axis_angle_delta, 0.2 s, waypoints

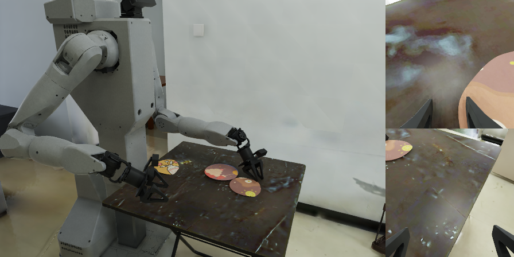R 388 -354 133, 78 35 -52, 41 -91 0, 89. L 661 61 16, 58 -41 -70, -56 -83 3, 35. Camera 766 -1130 677, -32 89 -34, 94 34 0

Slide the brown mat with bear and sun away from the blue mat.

right position: 0.2 -0.5 0.3; rotation: -0.27 -0.21 -0.94 1.1
left position: -0.6 -0.8 -0.4; rotation: 0.49 -0.01 -0.87 0.6; gripper: 3.4
